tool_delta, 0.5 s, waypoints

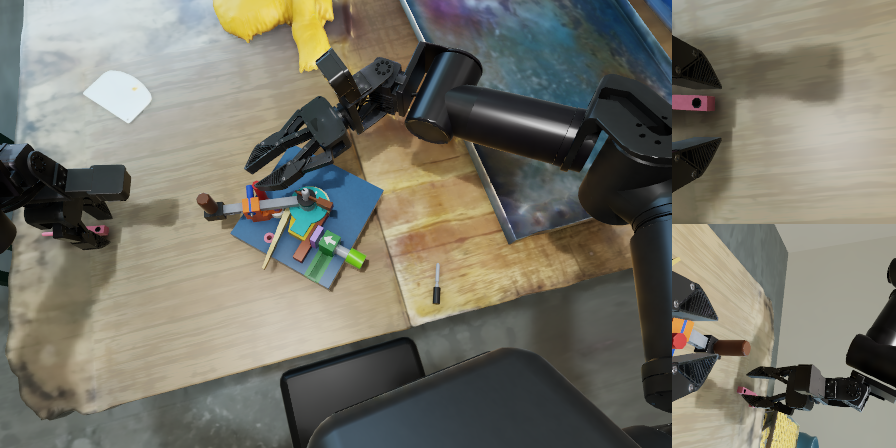R -126 545 264, -83 27 -49, -51 0 86, 30. L -447 667 212, -8 100 -2, 11 -1 -99, 45. Camera 709, 0 95 32, 100 0 0

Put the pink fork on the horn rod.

R500500500500500500501 L442490485503477504501
